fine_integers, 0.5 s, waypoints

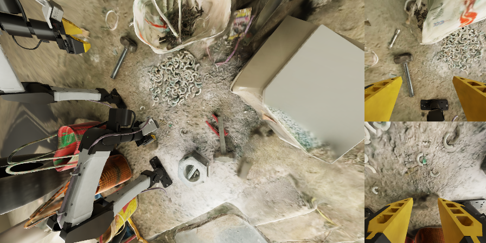R 183 -112 125, -2 -4 -100, -7 -100 4, 46. L 275 356 304, 49 1 -87, -1 -100 -1, 94. Camera 502 -281 573, -30 22 -93, 73 -58 -37
18322,-11215,12464,31012,-1166,-342,4606,27451,35623,30448,-30309,131,-7847,9398

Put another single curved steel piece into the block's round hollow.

16285,8265,11016,31366,-2850,-13,4610,27463,35616,30467,-30307,141,-7860,9400
